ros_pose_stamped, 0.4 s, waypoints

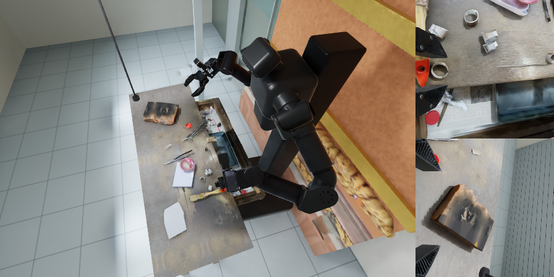R 378 -325 161, 78 25 -57, 30 -95 0, 103. L 271 271 35, 1 -34 -94, -100 -4 1, 43. Camera 433 690 1074, -11 -57 -82, -98 19 0
right_pose: {position: {x: 0.3782, y: -0.3248, z: 0.1606}, orientation: {x: -0.876, y: -0.136, z: -0.457, w: 0.069}}
right_gripper: {position: 0.1030}
left_pose: {position: {x: 0.2711, y: 0.2712, z: 0.0346}, orientation: {x: 0.712, y: -0.681, z: 0.122, w: 0.123}}
left_gripper: {position: 0.0429}

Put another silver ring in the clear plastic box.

left_pose: {position: {x: 0.2726, y: 0.2676, z: 0.0187}, orientation: {x: 0.712, y: -0.681, z: 0.123, w: 0.122}}
left_gripper: {position: 0.0430}
